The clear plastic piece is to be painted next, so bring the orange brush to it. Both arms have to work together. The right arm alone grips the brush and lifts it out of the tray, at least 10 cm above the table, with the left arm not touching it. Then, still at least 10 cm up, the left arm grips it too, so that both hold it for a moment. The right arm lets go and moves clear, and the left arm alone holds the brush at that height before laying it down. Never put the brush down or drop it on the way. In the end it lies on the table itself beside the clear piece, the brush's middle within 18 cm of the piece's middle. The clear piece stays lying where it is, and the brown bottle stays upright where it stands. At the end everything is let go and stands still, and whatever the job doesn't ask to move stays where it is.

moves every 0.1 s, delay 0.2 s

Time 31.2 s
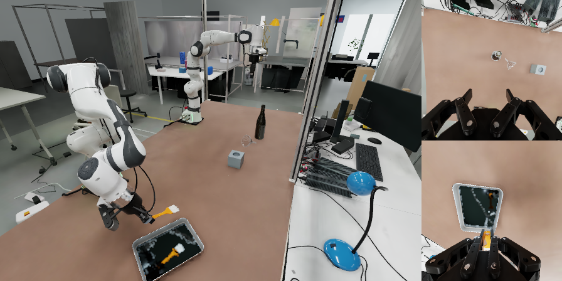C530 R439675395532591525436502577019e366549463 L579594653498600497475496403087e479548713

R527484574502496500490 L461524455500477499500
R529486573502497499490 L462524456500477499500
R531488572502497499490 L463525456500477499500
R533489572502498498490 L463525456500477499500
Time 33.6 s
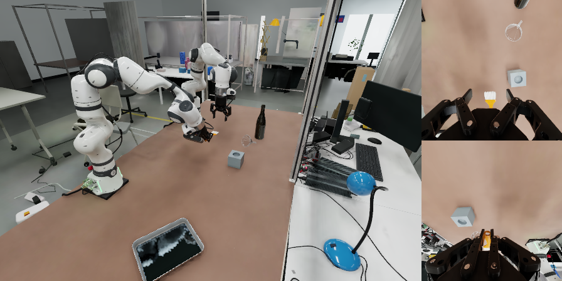C530 R496664539529582550412502548019e378550488 L513647568496600498586502450087e483559684

R528506522502502503490 L499505476
R522506512502503503490 L503500483
R517505506502503502490 L505497488499499498500
R514504504501502502490 L505496491499499497500
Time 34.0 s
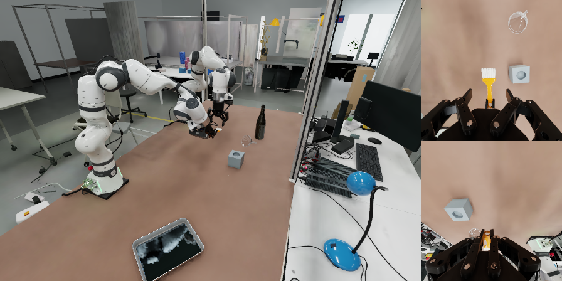C530 R501664547529581550412502548019e384553490 L509651562495600498587503451087e485562679

R513504504501502502490 L504496492499499497500
R512504504501502502490 L502498494
R511504503 L501499496
R507504503 L501501498
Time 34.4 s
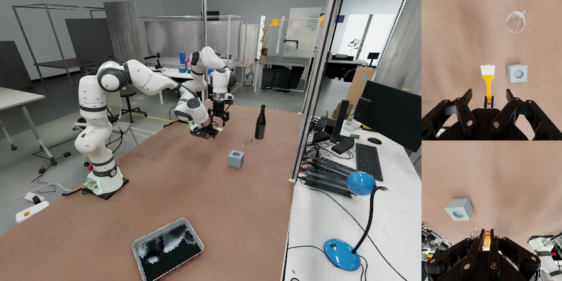C530 R503665548529581550413501549019e386554490 L511650560497600497587501452087e485563678

R504503501
hold
hold
R498498499
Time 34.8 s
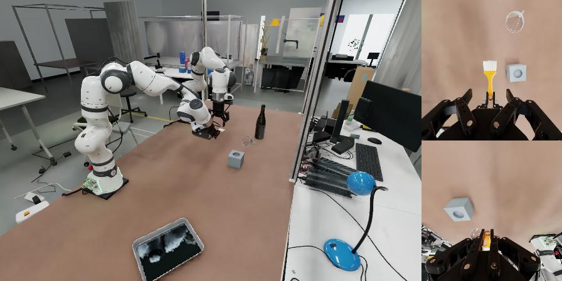C530 R505666549529581550413500550019e389555490 L511650559498600496588500452087e485564677

R497498499
R497498499
R497498499
R497498499
R497498499
R497498499
R497498499
R497498499
R497499499
R497500499
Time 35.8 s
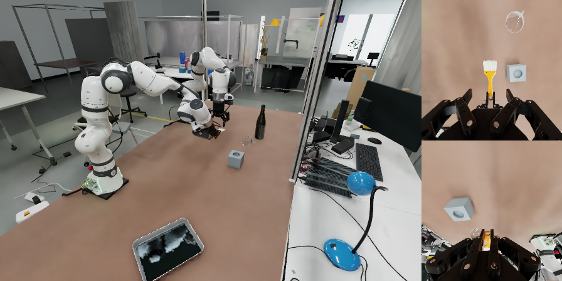C530 R505666549528581551413500550019e389555490 L511650559498600496588500452087e485564677

R497501499
R498501499
R498501499
hold
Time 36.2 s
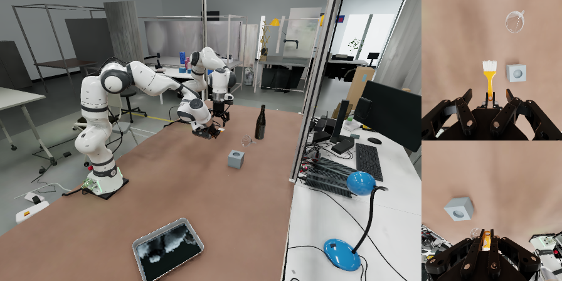C530 R505666549528581551413499549019e389555490 L511650559498600496588500452087e485564677

hold
hold
hold
hold
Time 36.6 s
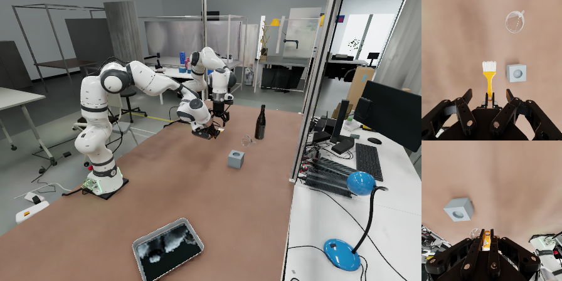C530 R505666549528582551413499549019e388555490 L511650559498600496588500452087e485564677

L499510500
L499519500
L498523499
L498526499500499501500
L499526498
L499524498
L499521498
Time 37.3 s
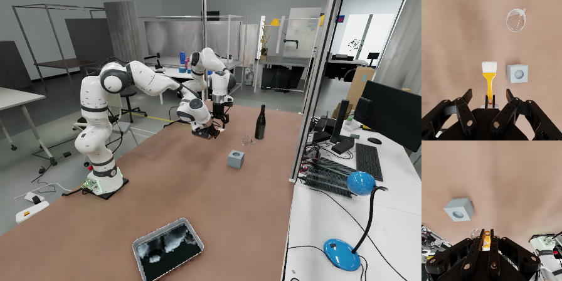C530 R505666549528582551413499549019e388555490 L511654559498600497588500452087e485564676

L499518498
L499515498
L499515498
L499515498
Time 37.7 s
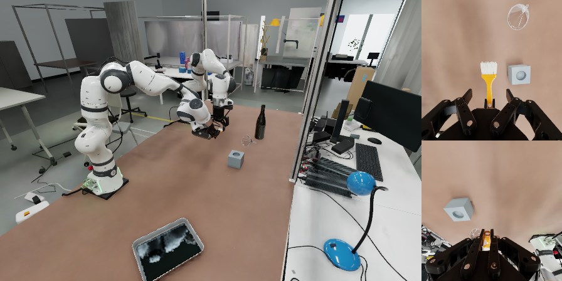C530 R505666549528582551413499549019e388555490 L511659559497600497588501452087e486565675

L499514498
L499512498
L499511498
L499509498
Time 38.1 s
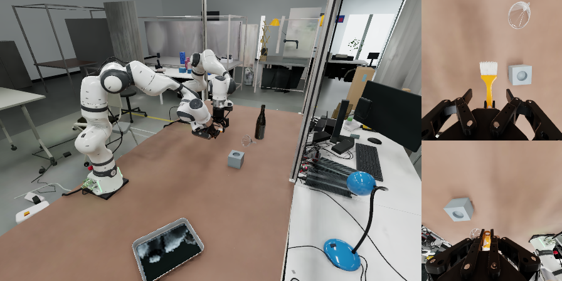C530 R505666549528582551413499549019e388555490 L511661559497600496588501452087e486566675

L499508498
L500508498500499500460
L500507499500499500460
L500507499500499500460
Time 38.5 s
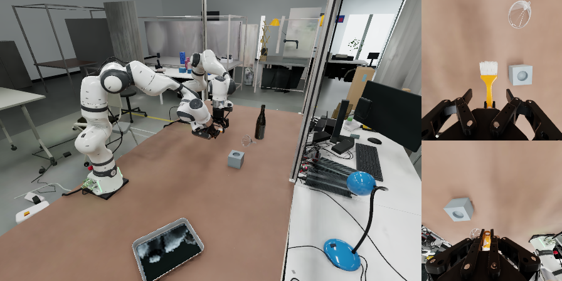C530 R505666549528582551413499549019e388555490 L510662559497600496588501452085e486566675

L499505499500499500460
L499502499500500500460
L499500500500500500460
L500498500500500500460
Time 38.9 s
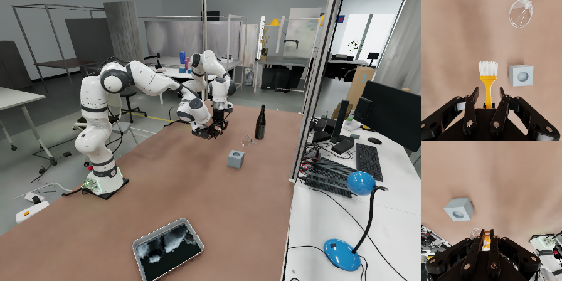C530 R505666549528582551413499549019e388555490 L510664559497600497588501453052e487566674

L500498500500500500461
L500498500500500500470
L500498500500500500478
L500498500500500500480
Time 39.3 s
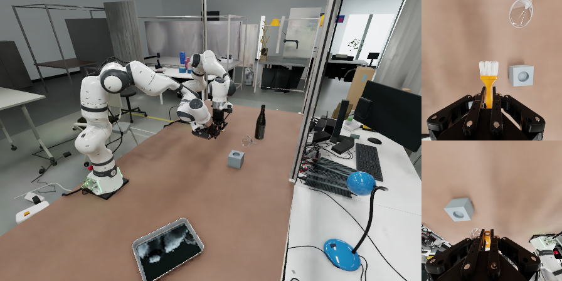C530 R505666548528582550413500550019e388555490 L510664559497600497588501453020e487566674

L500498500500500500480
L500498500500500500480
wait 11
R500501501500500500518
R500501501500500500518
R500501501500500500518
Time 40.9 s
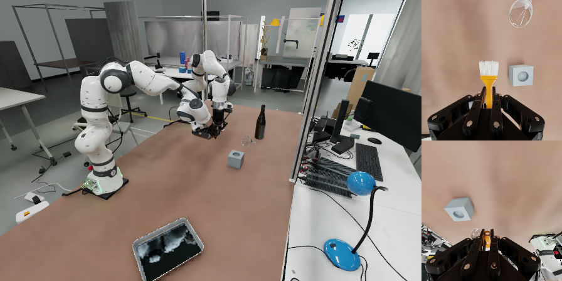C530 R505665548529582550413500550019e388555490 L510664559497600496588501453020e487566674

R500501500500500500510
L499503503
R501501498 L499505503
R501501498 L499505503
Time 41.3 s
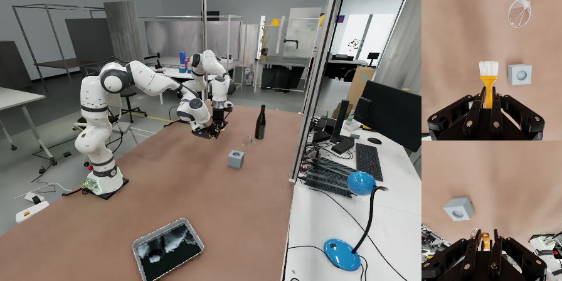C530 R504665549528582551413500549037e388555490 L511662558498600496588500453020e487566674

R501501498 L499505502
R501501498 L500504501
L500504501
L500503500
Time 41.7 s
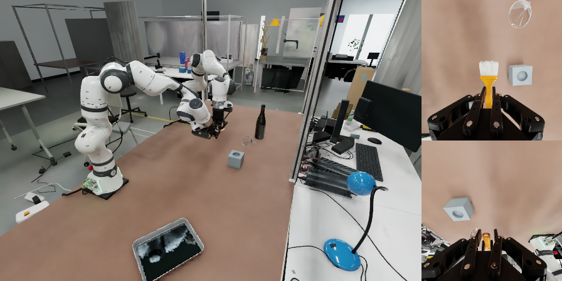C530 R504666549528582550413500549037e388555490 L510663559498600496588500453020e487566674

L500503500
R497490493500500500540
R493480486500500500540
R483462471500500500540
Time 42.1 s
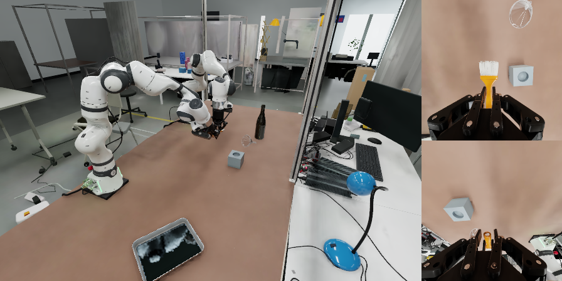C530 R505666548528582550413500550039e387554490 L510664559497600497588501453020e487566674

R471447459501499501538
R460439449500499501529
R453437443500498501519
R448441441499498500510
